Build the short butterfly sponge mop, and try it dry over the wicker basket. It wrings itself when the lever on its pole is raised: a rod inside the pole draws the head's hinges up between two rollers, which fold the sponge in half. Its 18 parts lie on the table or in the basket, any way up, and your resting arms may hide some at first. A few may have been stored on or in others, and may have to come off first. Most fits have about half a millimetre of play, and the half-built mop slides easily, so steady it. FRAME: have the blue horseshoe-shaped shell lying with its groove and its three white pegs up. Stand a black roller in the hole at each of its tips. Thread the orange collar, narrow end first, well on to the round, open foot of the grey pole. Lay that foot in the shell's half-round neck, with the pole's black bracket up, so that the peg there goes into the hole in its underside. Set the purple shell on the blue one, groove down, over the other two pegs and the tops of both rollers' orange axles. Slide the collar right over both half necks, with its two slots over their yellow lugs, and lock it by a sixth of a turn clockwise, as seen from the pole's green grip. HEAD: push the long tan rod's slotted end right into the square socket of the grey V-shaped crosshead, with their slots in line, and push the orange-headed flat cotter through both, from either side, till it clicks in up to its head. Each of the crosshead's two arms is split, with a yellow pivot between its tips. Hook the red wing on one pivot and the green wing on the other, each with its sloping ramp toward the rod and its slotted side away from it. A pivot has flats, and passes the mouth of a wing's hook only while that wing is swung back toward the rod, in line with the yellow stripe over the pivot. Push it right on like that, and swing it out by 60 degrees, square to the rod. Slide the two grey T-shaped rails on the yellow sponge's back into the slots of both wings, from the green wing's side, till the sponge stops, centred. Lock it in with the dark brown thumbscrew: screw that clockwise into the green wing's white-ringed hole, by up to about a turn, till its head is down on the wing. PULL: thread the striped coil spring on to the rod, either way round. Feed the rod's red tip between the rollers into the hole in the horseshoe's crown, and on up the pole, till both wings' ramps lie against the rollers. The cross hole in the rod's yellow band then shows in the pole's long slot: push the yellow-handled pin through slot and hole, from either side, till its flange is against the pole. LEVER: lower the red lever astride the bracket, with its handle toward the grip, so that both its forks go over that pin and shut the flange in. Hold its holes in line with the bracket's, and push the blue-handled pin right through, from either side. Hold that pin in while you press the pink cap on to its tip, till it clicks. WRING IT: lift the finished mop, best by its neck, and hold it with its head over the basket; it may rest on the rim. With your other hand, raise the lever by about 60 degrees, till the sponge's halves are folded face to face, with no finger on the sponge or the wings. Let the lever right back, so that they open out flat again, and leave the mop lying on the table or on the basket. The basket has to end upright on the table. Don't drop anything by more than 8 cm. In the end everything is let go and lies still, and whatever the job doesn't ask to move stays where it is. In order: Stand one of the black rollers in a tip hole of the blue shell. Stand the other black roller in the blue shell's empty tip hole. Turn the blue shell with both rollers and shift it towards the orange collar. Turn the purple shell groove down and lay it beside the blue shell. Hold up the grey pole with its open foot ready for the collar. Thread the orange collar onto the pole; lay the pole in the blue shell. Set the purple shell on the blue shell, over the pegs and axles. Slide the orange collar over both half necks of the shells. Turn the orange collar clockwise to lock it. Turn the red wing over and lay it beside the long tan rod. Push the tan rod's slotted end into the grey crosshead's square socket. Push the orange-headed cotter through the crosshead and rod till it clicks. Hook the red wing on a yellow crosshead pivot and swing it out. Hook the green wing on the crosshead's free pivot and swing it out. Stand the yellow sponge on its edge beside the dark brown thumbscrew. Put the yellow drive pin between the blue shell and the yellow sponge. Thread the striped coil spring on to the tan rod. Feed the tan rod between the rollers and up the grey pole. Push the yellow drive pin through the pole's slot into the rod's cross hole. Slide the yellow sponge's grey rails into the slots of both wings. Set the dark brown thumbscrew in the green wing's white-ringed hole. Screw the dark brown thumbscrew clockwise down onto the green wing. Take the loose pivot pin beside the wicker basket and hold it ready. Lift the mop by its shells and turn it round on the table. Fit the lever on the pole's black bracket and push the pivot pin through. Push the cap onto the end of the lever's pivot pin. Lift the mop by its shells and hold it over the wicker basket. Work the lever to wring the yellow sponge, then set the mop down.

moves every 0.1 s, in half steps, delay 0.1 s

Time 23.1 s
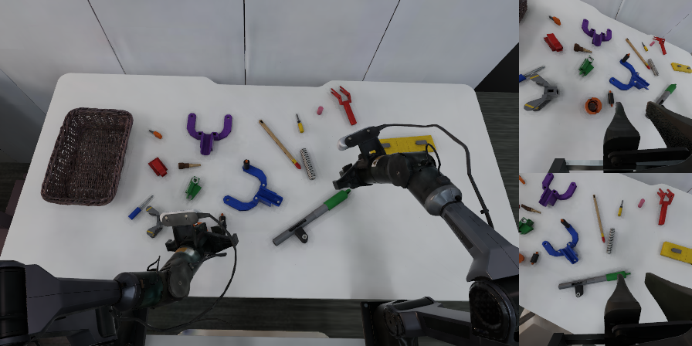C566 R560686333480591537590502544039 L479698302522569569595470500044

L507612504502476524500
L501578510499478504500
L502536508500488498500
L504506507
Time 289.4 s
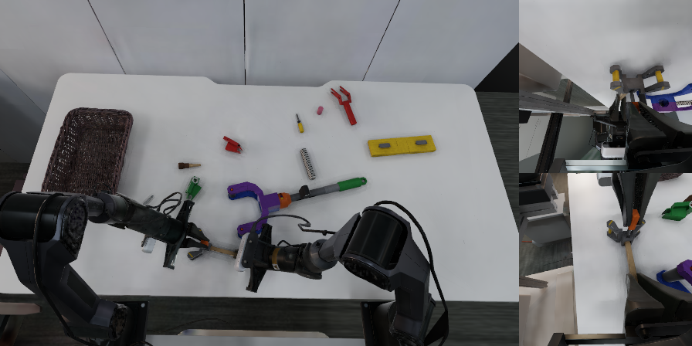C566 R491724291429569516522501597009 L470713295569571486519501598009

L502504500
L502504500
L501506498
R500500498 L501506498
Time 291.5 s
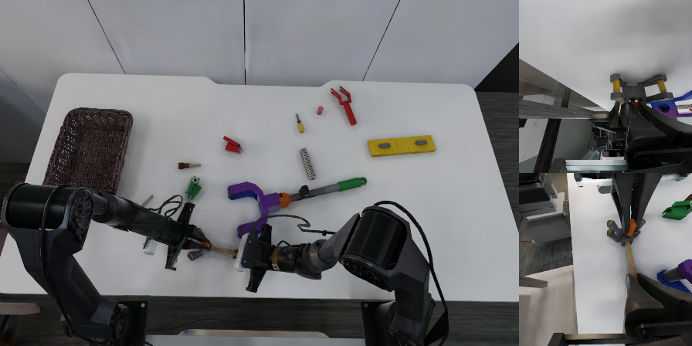C566 R491724291430569515523501597009 L470717295569571487518500598009

L500506500
L499506502
L499506502
L498506500
L498506500
L498506500
L498504500
L498504500
L498506500
L498506500
L498506500
L498504500
L498504500
L498506500
L498506500
L498504500500502502514
L498504500500502502511
L498506500500500502508
L498504500500500502508
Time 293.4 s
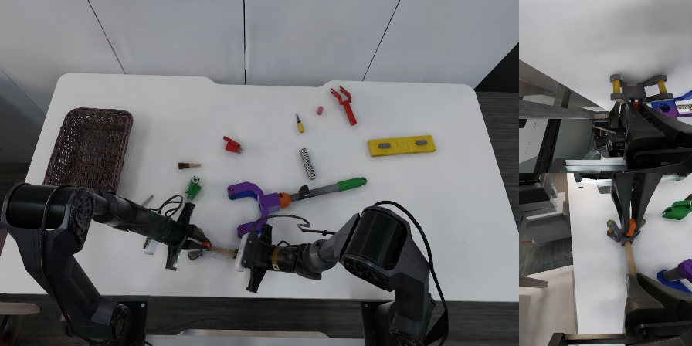C566 R491724290430569515523501597009 L470717295569571487519500598010

L498504500500502502508
L498504500500502502508
L498504500500500502508
L498504500500500502508
L498504500500502502508
L498504500500502502508
L498504500500500502508
L498504500500500502508
L498504500500502502508
L498504500500502502508
L498504500500500502508
L498504500500500502508
L498504500500500502508
L498504500500500502508
L498500500500502502512
L498496500500502502512
L498492500500500502515
L498488500500500502515
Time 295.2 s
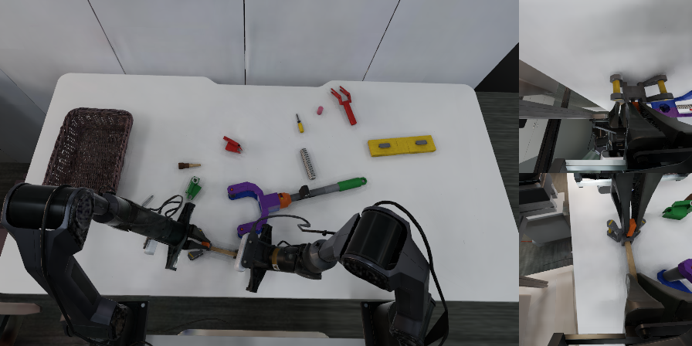C566 R491724290430569515523501597009 L470717295569571487518500598010

L498488500500500502515
L500488500502502501515
L500488502502502500515
L500490502502502500515
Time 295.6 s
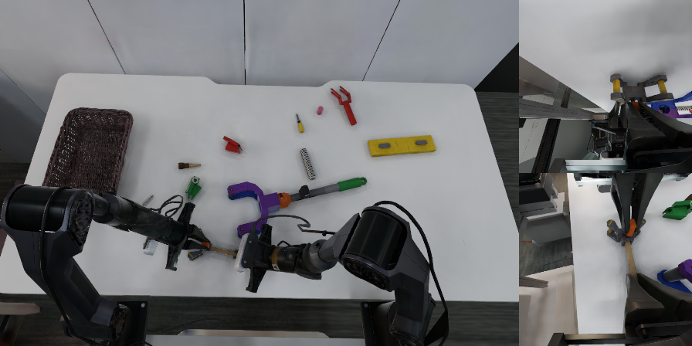C566 R491724290430569515523501597009 L470717295568572487518501598010

L500488502502502500515
L500488502503502497515
L500490502503502497515
L500492502501502498515
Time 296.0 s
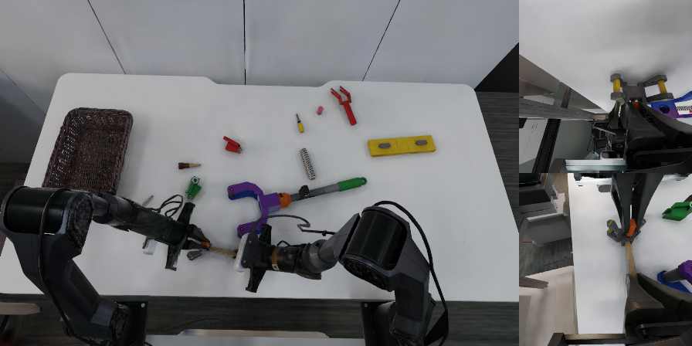C566 R490724290429569516523501597009 L470717295567573487518501598011

R504502499 L502494500501502498515
R504504499 L502494501501500498515
R504504499 L502496501500500498515
R504504499 L502496500500500498515
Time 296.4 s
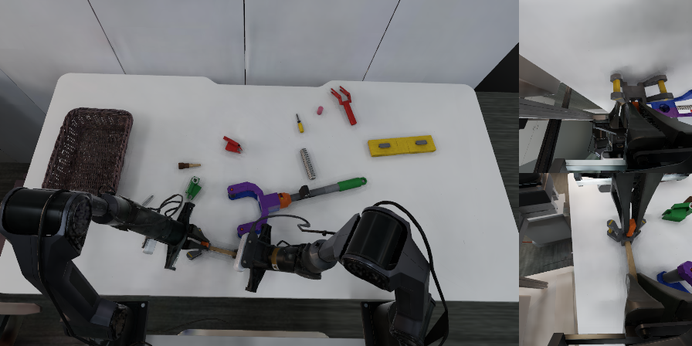C566 R490723291429569516522501597009 L470717295567573487519500598011

R504504499 L502496500500500498515
R504504499 L502496501500500498515
R504504499 L502498501500500498515
R504504499 L502498501500500498515
R504504499 L502498501500500498515
R504504499 L502498500500500498515
R504504499 L502498500500500498496
R504504499
R503504497
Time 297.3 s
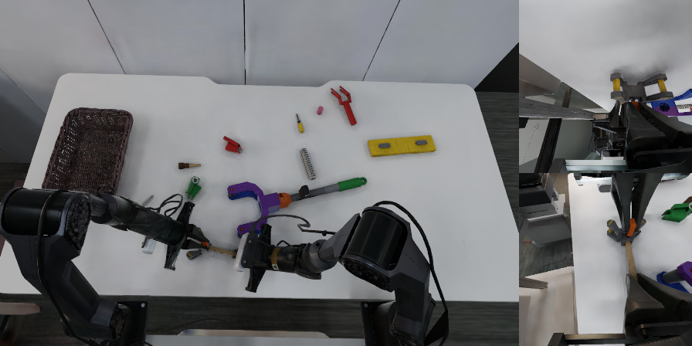C566 R490724290429569516522501597009 L470716295568572487519500598010

L498504500
L497506503
L497506503
L497506503
L496506501
L497504503
L496504501
L499504502
L498504500
L498504500
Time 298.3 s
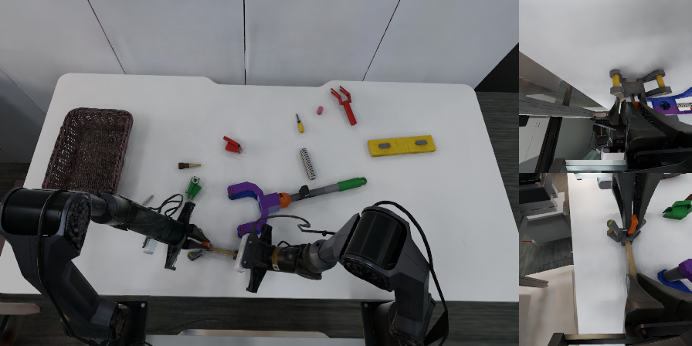C566 R491724290430569515522501597009 L470716295569571486519500598010

hold
hold
hold
hold
L500502500500500500515
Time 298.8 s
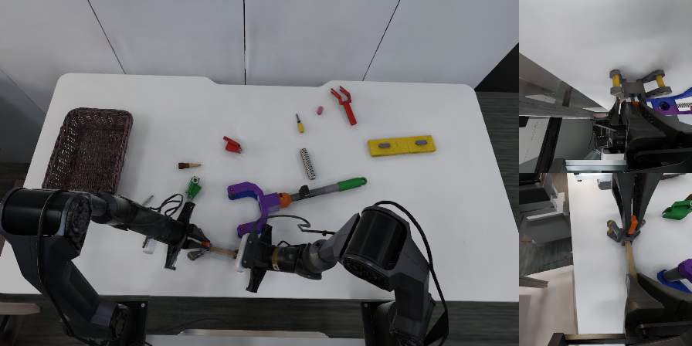C566 R491724290429569515523501597009 L470716295568572487519500598010

L500502500500500500515
L500500500500500500508
hold
hold
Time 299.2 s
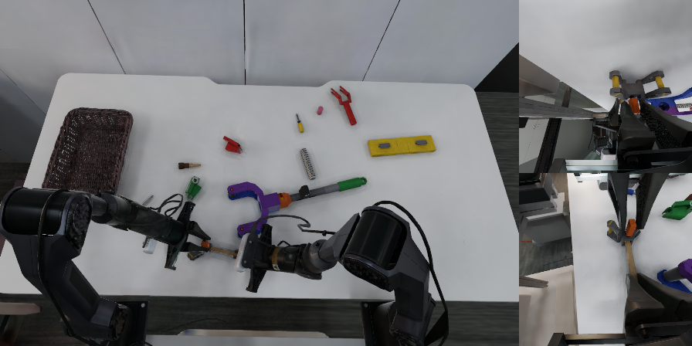C566 R491724290429569515523501597009 L470716295568572487519500598024

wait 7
L500476500500502502500
L500452500501506504500
L501454498507526519500
L501468496514544529500
L499486494518554539500
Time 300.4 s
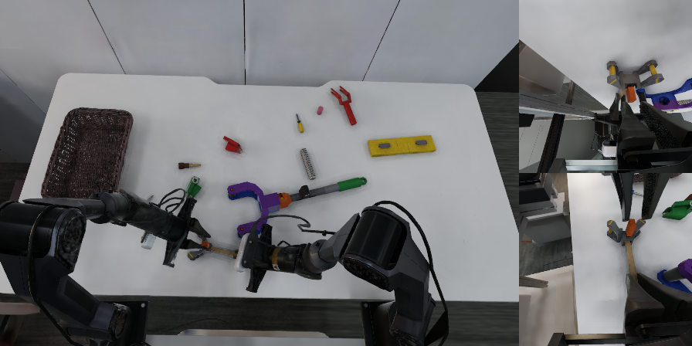C566 R491724290429569515523501597009 L471711295563576483527499596024

L495496497524556543500
L495500503530554546500
L494500508534552545500
L495498512540548543500
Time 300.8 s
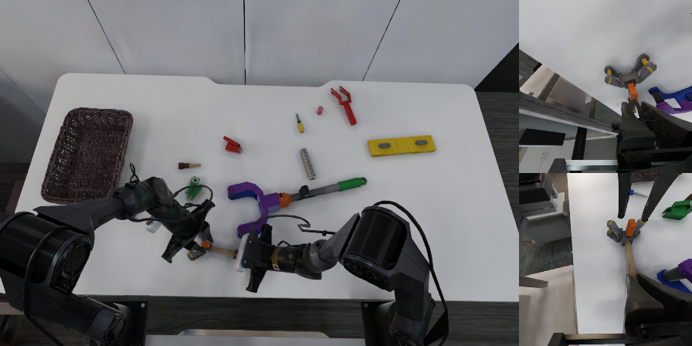C566 R491724290429569515523501597009 L472710293536590476558498581024

L496498516543548540500
L498496517547548538477
L501494518548548535477
L503492518537530522491
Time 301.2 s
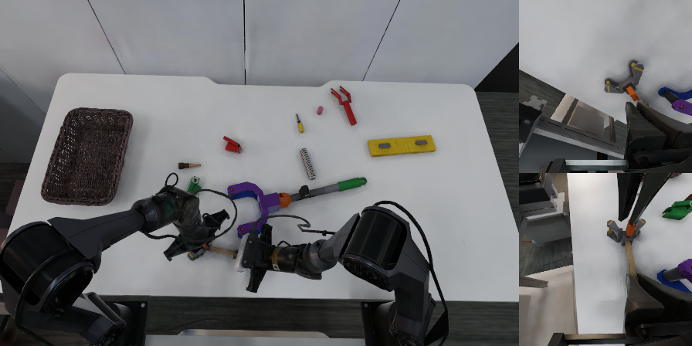C566 R491724290429569515523501597009 L471711292505600492583501556000

L503492520523514509500
L504492515510502499500
L505494511507500496500
L504494509505500497500
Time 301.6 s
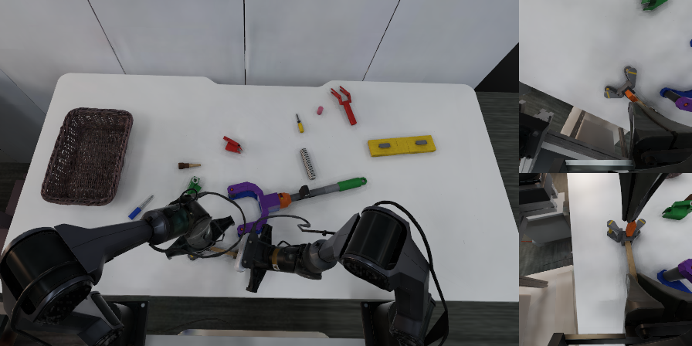C566 R491724290429569515523501597009 L471711293499600498586502551000

L504494509505500497500
L502496508
L501498504
hold
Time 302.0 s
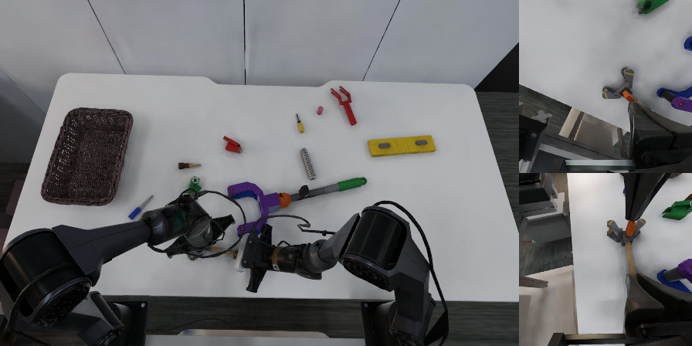C566 R491724290429569515523501597009 L471710294500600500586499551000

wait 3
L498506500
L496512501
L494518501499502502500
L492522500
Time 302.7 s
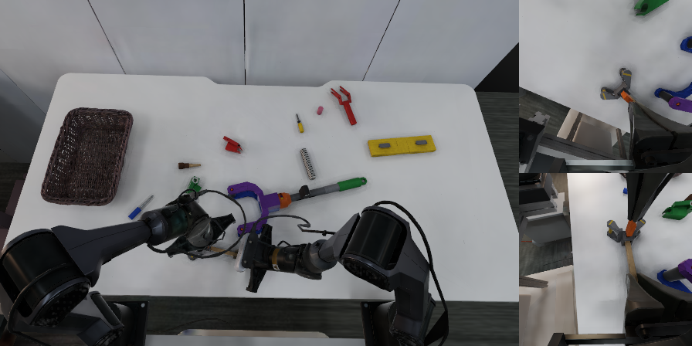C566 R491724290429569515523501597009 L472710295502600502586498551000

L491522498
L493520498
L493518496
L490518494497502505500
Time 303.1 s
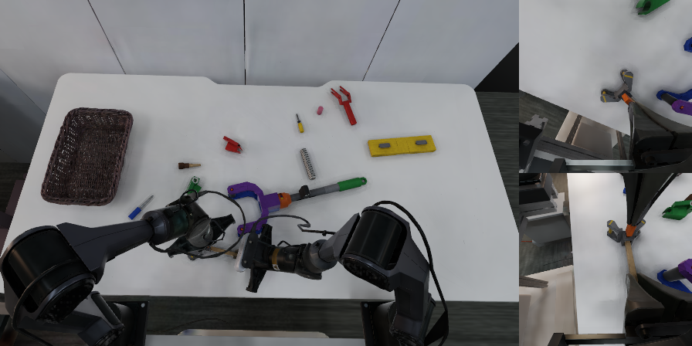C566 R491724290429569515523501597009 L471712295501600502586498551000

L489518490495502505500
L487518491495502505500
L489518490493502506500
L489520488493502506500
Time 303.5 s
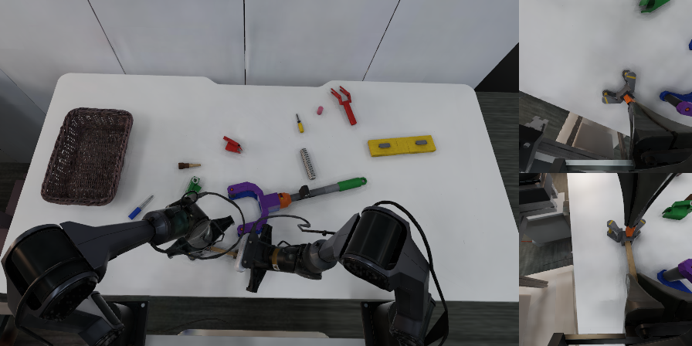C566 R491724290429569515523501597009 L471713295500600501586499551000

L487520489493502506500
L487520489493502506500
L489518488495502505500
L489518488495502505500
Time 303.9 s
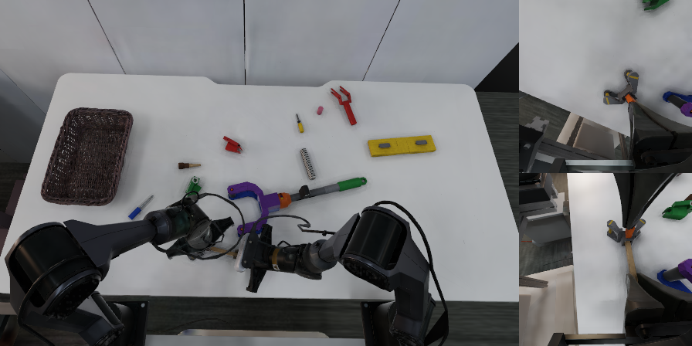C566 R491724290429569515523501597009 L470714294500600501586500550000

L492508492495500505500
L493498496497502503500
L495490497
L500484500500502500500
L503476503
L506472507
L503478505
